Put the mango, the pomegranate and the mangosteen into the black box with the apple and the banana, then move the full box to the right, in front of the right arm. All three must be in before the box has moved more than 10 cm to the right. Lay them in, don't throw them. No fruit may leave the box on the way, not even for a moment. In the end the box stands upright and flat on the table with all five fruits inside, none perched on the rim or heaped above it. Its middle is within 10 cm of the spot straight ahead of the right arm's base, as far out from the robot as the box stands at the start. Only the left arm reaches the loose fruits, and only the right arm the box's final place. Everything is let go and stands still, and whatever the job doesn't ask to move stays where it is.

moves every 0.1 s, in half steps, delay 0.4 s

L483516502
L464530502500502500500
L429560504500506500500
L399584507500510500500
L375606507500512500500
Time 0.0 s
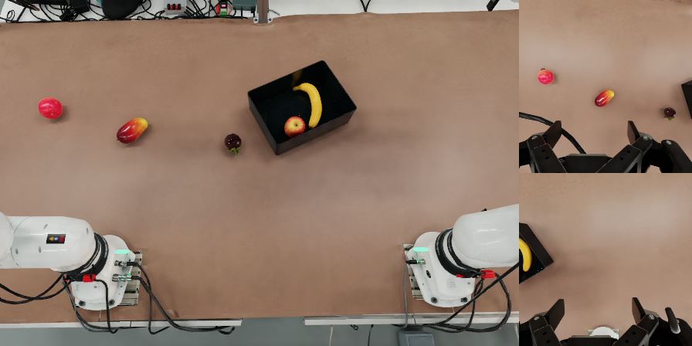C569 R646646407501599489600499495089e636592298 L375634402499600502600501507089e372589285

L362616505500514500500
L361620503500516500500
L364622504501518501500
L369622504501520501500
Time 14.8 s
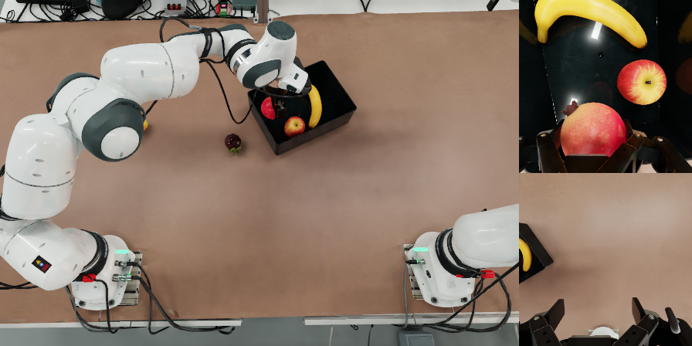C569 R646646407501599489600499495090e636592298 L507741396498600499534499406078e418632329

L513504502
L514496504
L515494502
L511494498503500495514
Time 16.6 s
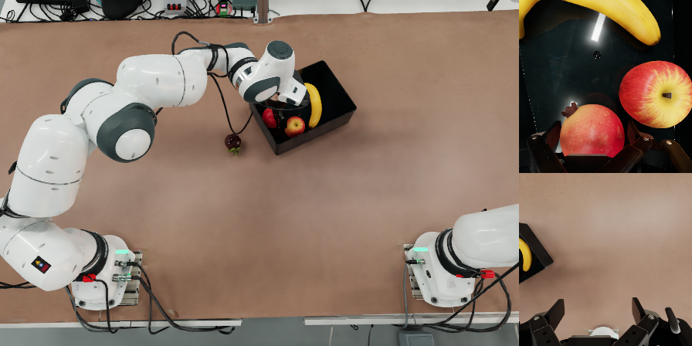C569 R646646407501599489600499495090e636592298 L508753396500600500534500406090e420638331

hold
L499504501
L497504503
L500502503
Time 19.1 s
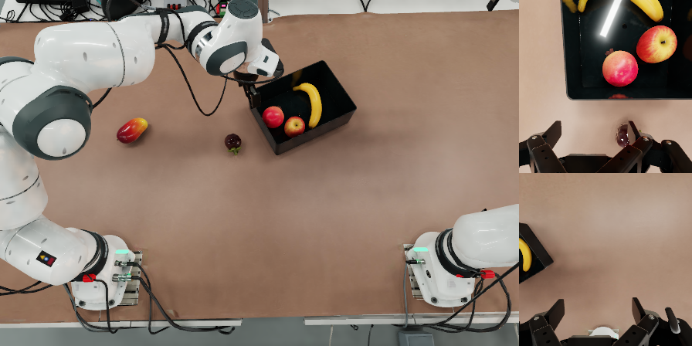C569 R646646407501599489600499495090e636592298 L477720397498600501544502410090e399608319

L321486464500482494500
L323484467500482494500
L326482470502484493500
L327482472502484493500
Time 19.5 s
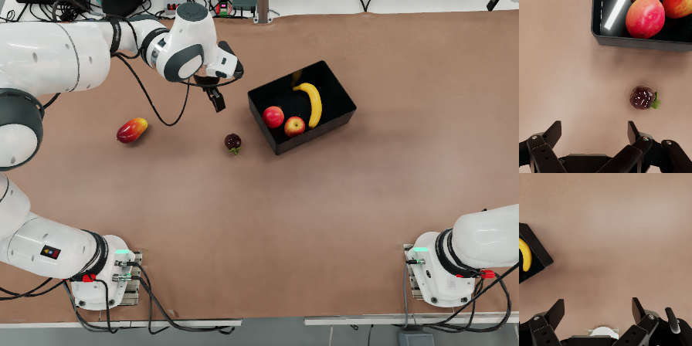C569 R646646407501599489600499495090e636592298 L449721393497600500553501415090e388598308

L330486472502486493500
L332488473503486495500
L337498476503488495500
L341506478503488495500
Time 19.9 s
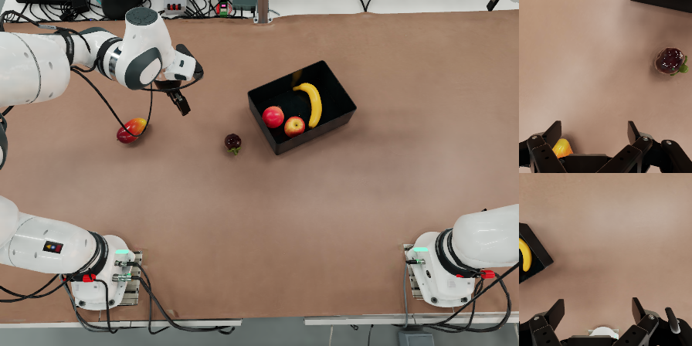C569 R646646407501599489600499495090e636592298 L421721390497600499561501421090e380592298

L366522482502492493500
L389534487503496492500
L432540493503500492500
L465542499503502495500
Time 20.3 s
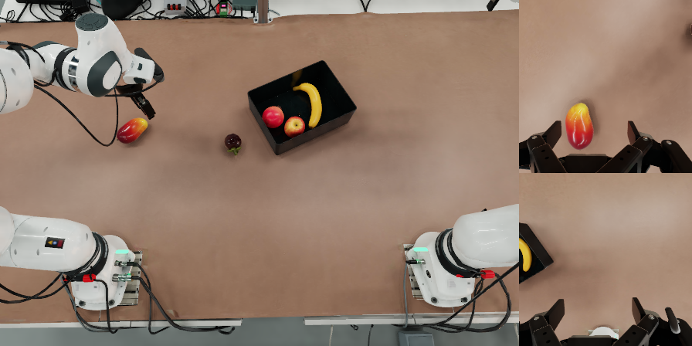C569 R646646407501599489600499495090e636592298 L393722386497600499568501427090e375590290

L493528507502502493500
L506516513500502494500
L509506516500504494500
L509500519502504496500
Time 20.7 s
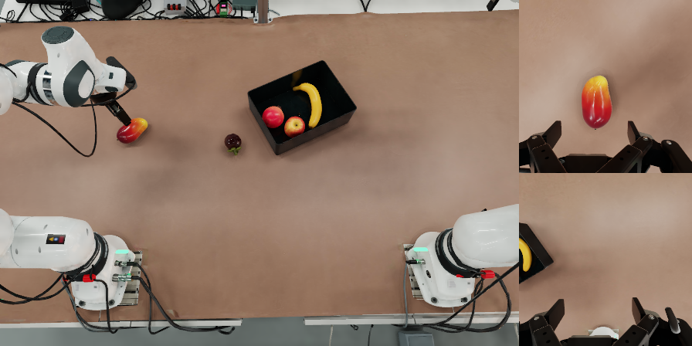C569 R646646407501599489600499495090e636592298 L378728383497600499570501429090e372590289

L509498519502504496500
L509498519502504496500
L507500517
L506500516
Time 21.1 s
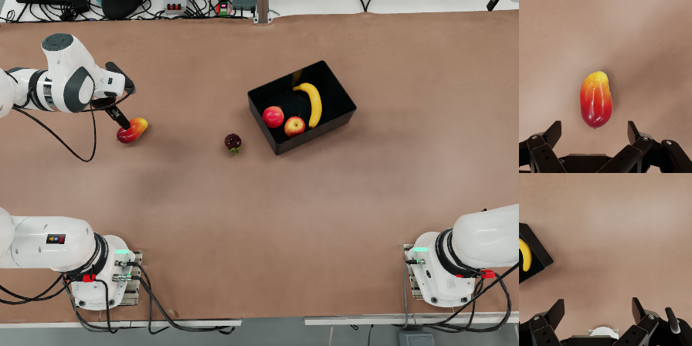C569 R646646407501599489600499495090e636592298 L377730382498600499570501429090e372590290

L505500512
L502502509
L503502503
hold
